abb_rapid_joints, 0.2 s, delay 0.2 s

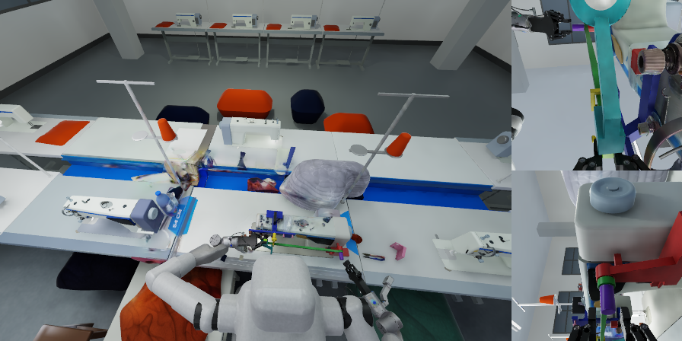R joints -68 19 38 -109 105 46 46, 205 -376 177, 92 40 1, 1 0 -100, 26. L joints -47 59 87 -95 107 37 52, 314 34 212, -4 -98 19, 100 -4 -1, 12. Camera -42 72 1210, 64 0 -77, -1 -100 -1
T_ROB_R: MoveAbsJ [-67.8,19.4,38.3,-109.3,105.3,46.1,46.4], vmax, fine, tool0;
T_ROB_R: g_MoveTo 26.3;
T_ROB_L: MoveAbsJ [-47.2,58.6,86.6,-95.2,107.1,37.1,52.4], vmax, fine, tool0;
T_ROB_L: g_MoveTo 11.5;

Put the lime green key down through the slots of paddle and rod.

T_ROB_R: g_MoveTo 25.7;
T_ROB_L: MoveAbsJ [-46.7,58.1,86.8,-94.3,107.2,37.8,52.8], vmax, fine, tool0;
T_ROB_L: g_MoveTo 0.0;
